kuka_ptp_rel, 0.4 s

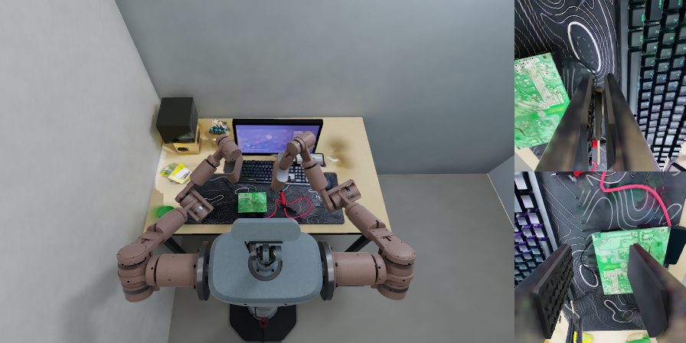R joints -38 102 66 -77 26 120 137, 444 -49 164, 2 21 -98, -99 13 0, 39. L joints -138 -106 132 -73 -29 110 -134, 506 110 125, 1 -16 -99, 99 -17 4, 6. Camera -154 14 1321, 50 1 -86, -1 -100 -1

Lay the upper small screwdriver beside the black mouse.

R: PTP_REL {A1 1.30, A2 0.53, A3 -1.78, A4 2.18, A5 1.34, A6 -1.48, A7 2.33}
R: GRIP(40.3)
L: PTP_REL {A1 0.92, A2 -4.67, A3 5.77, A4 -0.35, A5 -3.17, A6 -1.51, A7 -10.03}
L: GRIP(0.0)
